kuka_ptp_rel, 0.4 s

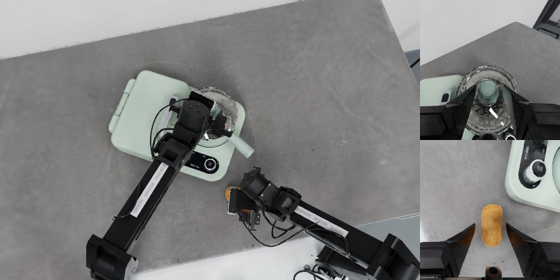R joints 39 79 42 -28 -6 -32, 229 -107 44, 24 29 -93, 94 -32 14, 65. L joints -39 118 105 -27 0 0, 464 -58 183, 60 -46 -65, -61 -79 0, 50. Camera 123 12 1120, 26 -5 -96, -20 -98 0

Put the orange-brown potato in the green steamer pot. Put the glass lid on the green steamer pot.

R: PTP_REL {A1 -0.21, A2 1.21, A3 -0.76, A4 1.97, A5 -0.20, A6 -0.19}
R: GRIP(64.3)
L: PTP_REL {A1 -0.09, A2 -0.07, A3 0.24, A4 -0.25, A5 0.03, A6 0.42}
L: GRIP(49.4)
